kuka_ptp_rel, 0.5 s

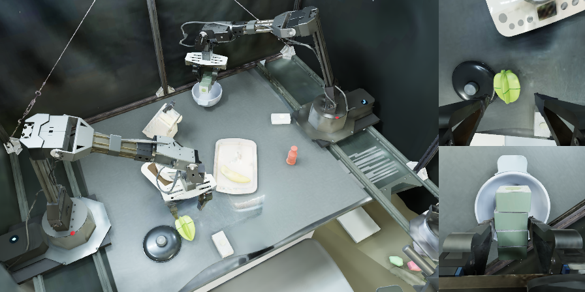R joints -46 24 -8 0 73 84, 330 -140 97, 1 0 -100, 64 77 0, 38. L joints -20 9 18 -3 70 -107, -136 152 89, -1 13 -99, -5 -99 -13, 62. Camera -617 302 1005, 55 -29 -78, -46 -89 0

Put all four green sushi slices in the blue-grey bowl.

R: GRIP(0.0)
L: PTP_REL {A1 -0.37, A2 0.03, A3 0.30, A4 -0.25, A5 -0.42, A6 -0.64}
L: GRIP(62.4)
